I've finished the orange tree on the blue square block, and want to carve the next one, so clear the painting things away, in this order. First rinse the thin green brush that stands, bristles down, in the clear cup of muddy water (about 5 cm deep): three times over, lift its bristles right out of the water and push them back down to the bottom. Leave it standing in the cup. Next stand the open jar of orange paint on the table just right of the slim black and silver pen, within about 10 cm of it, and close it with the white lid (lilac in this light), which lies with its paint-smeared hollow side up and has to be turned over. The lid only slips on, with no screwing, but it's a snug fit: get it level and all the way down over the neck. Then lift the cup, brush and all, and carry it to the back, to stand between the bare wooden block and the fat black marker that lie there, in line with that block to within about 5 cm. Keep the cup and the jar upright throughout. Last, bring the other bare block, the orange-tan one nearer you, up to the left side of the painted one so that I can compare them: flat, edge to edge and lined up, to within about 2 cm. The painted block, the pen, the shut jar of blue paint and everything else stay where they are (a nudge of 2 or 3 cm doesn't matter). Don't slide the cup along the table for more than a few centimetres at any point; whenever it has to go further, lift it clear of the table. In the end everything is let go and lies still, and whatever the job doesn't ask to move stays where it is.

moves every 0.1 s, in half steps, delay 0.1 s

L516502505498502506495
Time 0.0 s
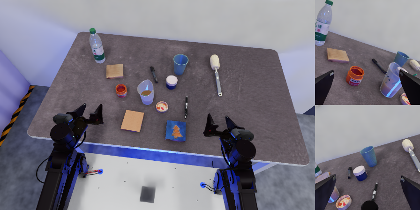C558 R565666342482507598591540513092 L437671354530506595589461475091

L533506510497506514495
L545506517498506522490
L554502520500506526492
L556500522502506528489
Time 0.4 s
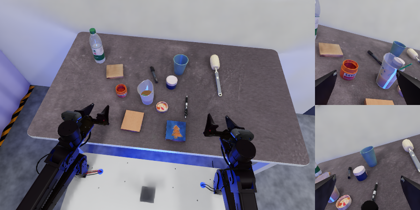C558 R565666342482507598591540513092 L444674355535512593589466470083

L556498522502506528493
L558498522502506528489
L560500522500506528492
L560500524500508528489
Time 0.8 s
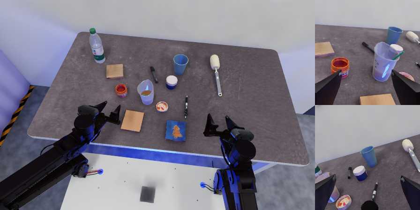C558 R565666342482507598591540513092 L458676359539522589592485463067

L560502524500508528492
L562502521500510526489
L558502520500508524492
L537500515501504516500
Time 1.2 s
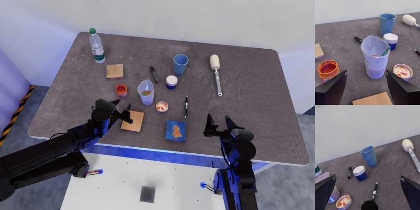C558 R565666342482507598591540513092 L470678362541531586590501457053

L529500512501504514492
L529500512499504514493
L529502512499504514500
L523504510499502512500
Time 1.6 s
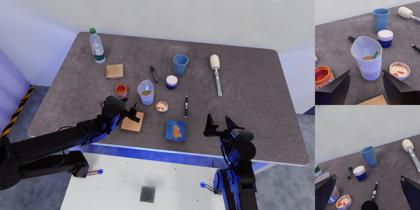C558 R565666342482507598591540513092 L476678364541535584588508453044

L517504507499502510500
L513502507501502508500
L513502507501502508500
L515500507501500508500
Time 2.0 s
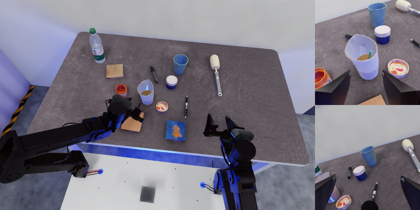C558 R565666342482507598591540513092 L480680365541540582586514451044

L515500507500500506500
L511502507498500506500
L506500506
hold
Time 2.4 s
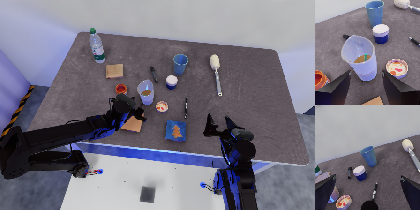C558 R565666342482507598591540513092 L483680366540541582585516450044

hold
hold
hold
hold
hold
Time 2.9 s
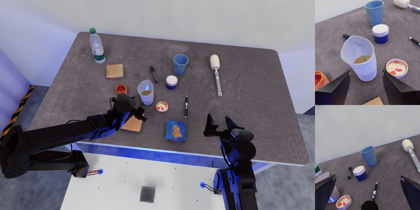C558 R565666342482507598591540513092 L483680366540542582585517450044

hold
L505506516500500502491
L512514531500500502491
L519514541502500500489
L523512544502500498493
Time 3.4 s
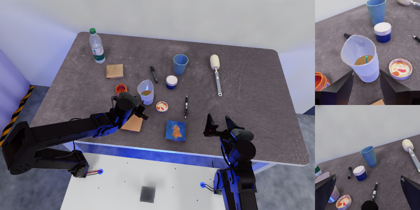C558 R565666342482507598591540513092 L484682370538543582585519451034

L521510543502500496492
L517510537502500498495
L512504521502502498472
L507498508502502498474
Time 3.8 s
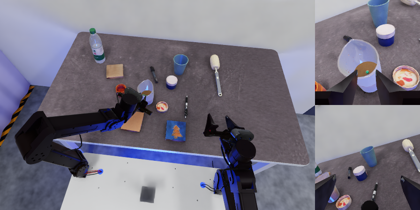C558 R565666342482507598591540513092 L487685377537543583586519452025

L504496502502502498489
hold
hold
hold
L502480500
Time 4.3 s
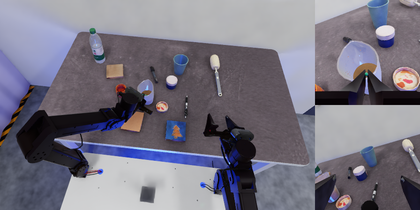C558 R565666342482507598591540513092 L488685378538542583585519451003

L500460500
L500432500
L498422500
L496438498
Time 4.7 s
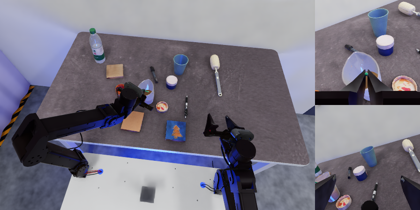C558 R565666342482507598591540513092 L489674378539540583585518451003

L496460496
L496488496494500504498
L496500496
L498506498
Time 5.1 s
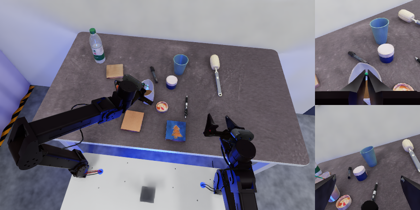C558 R565666342482507598591540513092 L489666378538541583585518451003

hold
hold
hold
hold
hold
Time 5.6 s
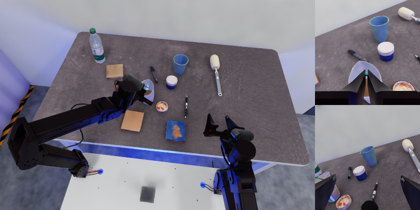C558 R565666342482507598591540513092 L489667378538542582585519451003

hold
L500518500
L500534500
L500550500
L500552500
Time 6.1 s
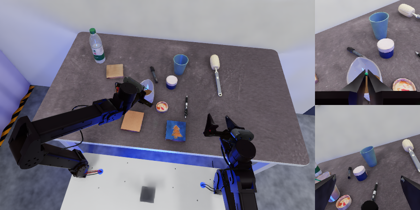C558 R565666342482507598591540513092 L488672378538543582585519451003

L500552500
L502552502
L502544502
L500536502
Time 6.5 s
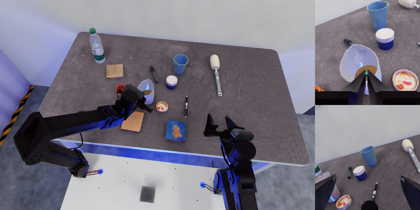C558 R565666342482507598591540513092 L488683378538543582585519451003

L500496500
L500464500
L500434498
L500418498
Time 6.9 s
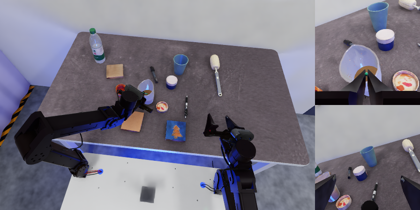C558 R565666342482507598591540513092 L488680378538541583585518451003

L498434496
L498458496
L498510496
L500544496
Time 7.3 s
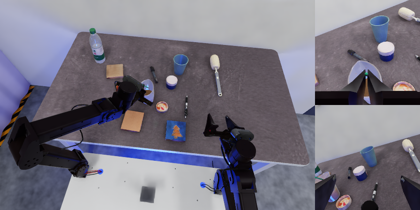C558 R565666342482507598591540513092 L489668379538541583585518451003

L500568498
L502568500
L502558500
L502550502
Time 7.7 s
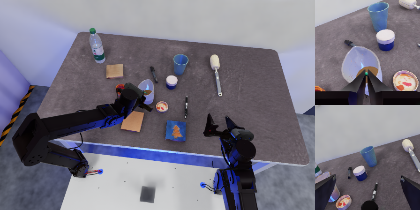C558 R565666342482507598591540513092 L488681378538543582585519451003

L504504502
L502466500
L500434498
L500418498
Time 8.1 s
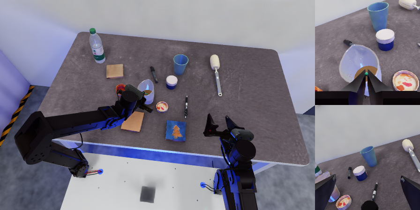C558 R565666342482507598591540513092 L488680378538541583585518451003

L500434496
L498458496
L498510496
L498544496
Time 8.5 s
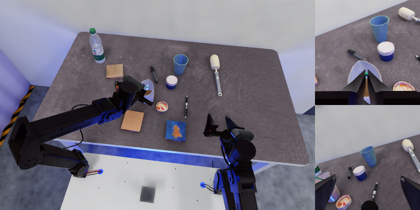C558 R565666342482507598591540513092 L489668379538541583585518451003

L500558498
L502546500
L502534500
L502526500
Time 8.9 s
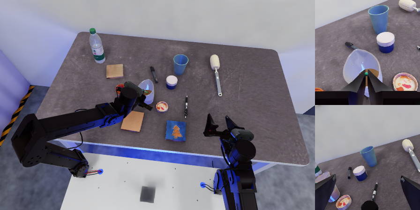C558 R565666342482507598591540513092 L488678378538543582585519451003

L502520500
L502518500
L502518500
L502516500
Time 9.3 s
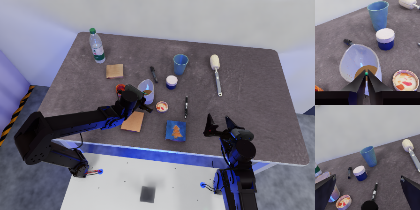C558 R565666342482507598591540513092 L488682378538542582585519451003

L500514500
L500514498
L500514498
L500508500
